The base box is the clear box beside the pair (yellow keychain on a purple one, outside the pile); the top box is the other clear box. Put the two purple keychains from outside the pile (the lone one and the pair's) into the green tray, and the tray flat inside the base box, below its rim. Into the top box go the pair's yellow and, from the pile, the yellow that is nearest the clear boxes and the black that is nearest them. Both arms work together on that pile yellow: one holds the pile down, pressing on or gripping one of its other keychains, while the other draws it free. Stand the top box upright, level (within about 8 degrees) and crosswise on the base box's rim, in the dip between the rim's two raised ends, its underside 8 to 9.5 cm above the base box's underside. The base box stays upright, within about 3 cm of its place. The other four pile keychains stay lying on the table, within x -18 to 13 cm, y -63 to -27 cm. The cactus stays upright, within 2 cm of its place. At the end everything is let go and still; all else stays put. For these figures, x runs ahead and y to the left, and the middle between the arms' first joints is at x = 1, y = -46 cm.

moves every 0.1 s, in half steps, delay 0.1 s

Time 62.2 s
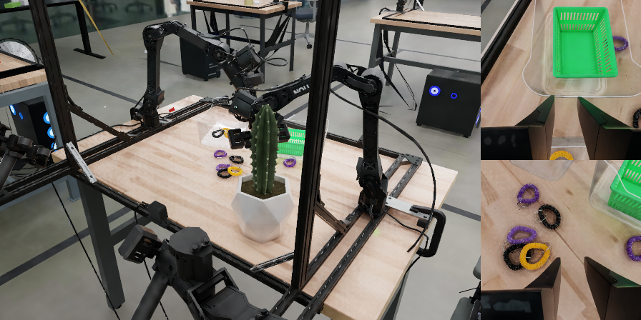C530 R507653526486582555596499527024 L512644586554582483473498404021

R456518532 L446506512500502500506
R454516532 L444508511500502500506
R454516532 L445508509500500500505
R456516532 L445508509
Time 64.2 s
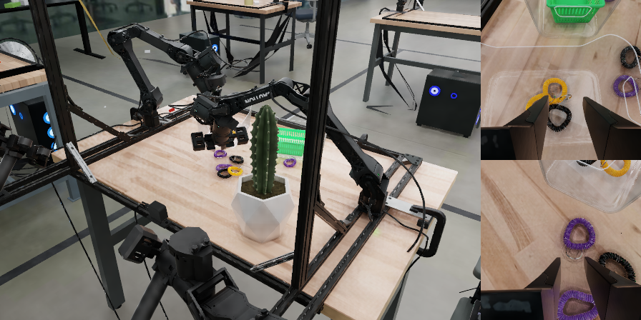C530 R478665546486582555596499527024 L480648592554582483472499404033

R493502506
R496502503
hold
hold
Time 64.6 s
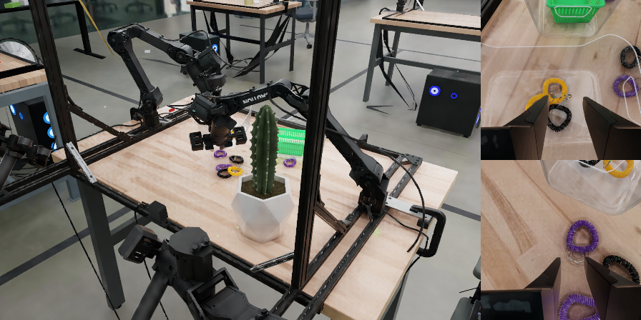C530 R477666547486583555596499526024 L480648592554582483472499404033

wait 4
R497510516500504500500
R494520532
R492526540500506500500
R492526540500508500500
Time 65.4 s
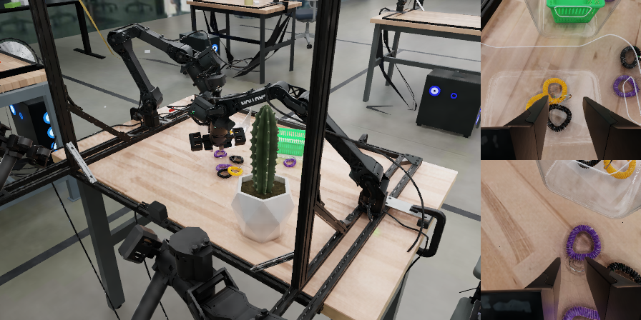C530 R476669552488582555597499523024 L480648592554582483472499404033

R492526532500506500500
R493528525
R496524518
R497518512
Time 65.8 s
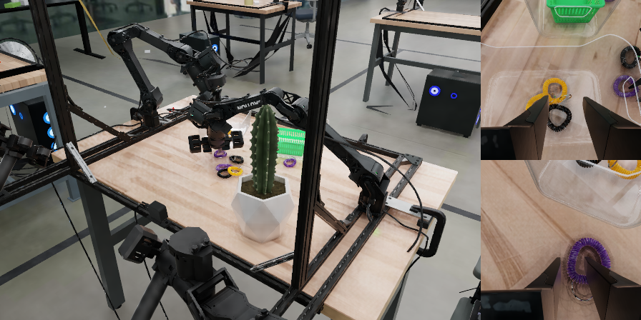C530 R475675557490583555598498520024 L480648592554582483472499404033

R498510504
R498504499
R500502500500500500494
R500502500500500500494
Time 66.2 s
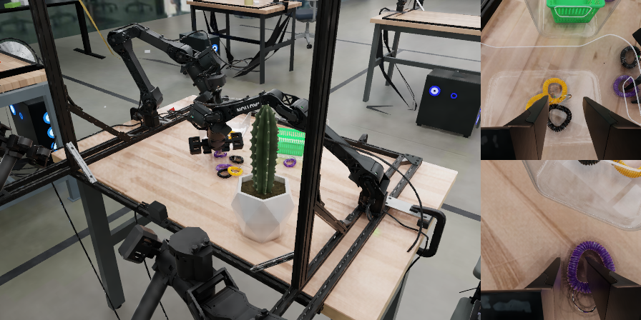C530 R475676558490582556598499520023 L480648592554582483472499404033

R500502500500500500488
R500502500500500500490
R501500498500500500491
R501500498500500500494
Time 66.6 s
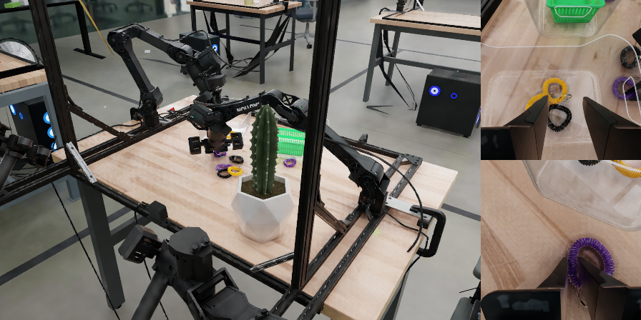C530 R474676558489582556598499520009 L480648592554582483472499404033

R500500500500500500494
R500500500500500500495
R500502500500500500495
R507478499500500500504
R513452500
